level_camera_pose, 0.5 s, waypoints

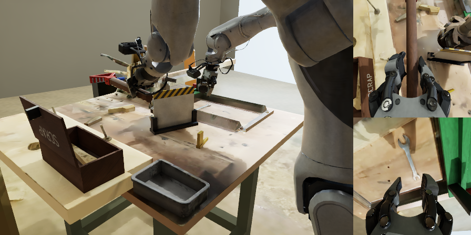R 139 353 1211, -19 98 -5, -46 -4 89, 44. L -132 231 832, -48 63 62, 79 -1 61, 26. Camera 427, 0 37 93, 100 0 0
R535588553481598495454496589044 L467558458452563562579499561026

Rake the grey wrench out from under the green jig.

R529591551488599494459500591045 L461573467444565552568500573000
